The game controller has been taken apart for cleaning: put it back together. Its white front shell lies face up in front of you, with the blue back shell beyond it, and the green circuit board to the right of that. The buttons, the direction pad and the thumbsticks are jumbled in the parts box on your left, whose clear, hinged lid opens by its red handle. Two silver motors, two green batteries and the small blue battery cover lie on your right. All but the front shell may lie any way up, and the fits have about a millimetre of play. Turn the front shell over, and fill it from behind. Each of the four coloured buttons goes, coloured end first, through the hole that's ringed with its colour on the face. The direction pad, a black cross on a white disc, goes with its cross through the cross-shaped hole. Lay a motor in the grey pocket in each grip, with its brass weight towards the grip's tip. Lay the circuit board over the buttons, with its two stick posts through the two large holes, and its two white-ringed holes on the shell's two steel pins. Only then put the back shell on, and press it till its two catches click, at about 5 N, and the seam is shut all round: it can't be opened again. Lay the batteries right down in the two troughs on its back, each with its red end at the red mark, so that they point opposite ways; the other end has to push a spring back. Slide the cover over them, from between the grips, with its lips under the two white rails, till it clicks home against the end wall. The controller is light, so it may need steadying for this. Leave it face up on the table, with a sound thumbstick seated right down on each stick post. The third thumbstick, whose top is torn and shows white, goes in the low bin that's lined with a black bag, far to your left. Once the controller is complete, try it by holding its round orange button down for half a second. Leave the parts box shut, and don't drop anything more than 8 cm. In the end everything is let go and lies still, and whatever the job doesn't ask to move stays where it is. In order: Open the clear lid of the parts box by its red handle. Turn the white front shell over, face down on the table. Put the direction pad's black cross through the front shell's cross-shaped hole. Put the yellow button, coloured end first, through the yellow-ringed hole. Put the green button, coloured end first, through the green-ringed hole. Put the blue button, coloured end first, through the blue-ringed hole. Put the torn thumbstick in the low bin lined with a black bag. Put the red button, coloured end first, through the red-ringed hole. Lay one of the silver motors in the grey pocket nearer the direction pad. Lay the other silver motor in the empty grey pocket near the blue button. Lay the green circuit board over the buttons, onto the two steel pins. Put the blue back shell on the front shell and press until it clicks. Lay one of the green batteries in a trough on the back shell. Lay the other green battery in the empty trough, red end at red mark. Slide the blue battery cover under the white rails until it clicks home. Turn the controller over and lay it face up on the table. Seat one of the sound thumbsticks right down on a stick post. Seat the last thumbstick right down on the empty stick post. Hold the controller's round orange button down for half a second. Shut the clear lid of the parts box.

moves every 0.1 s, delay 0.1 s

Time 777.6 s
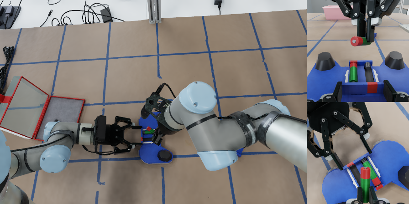C565 R487682302464593502541514590013 L475694304595531503503499400062

R486523496513463504490
R488520496511468504490
R490517496509473503490
R493513497507480502490
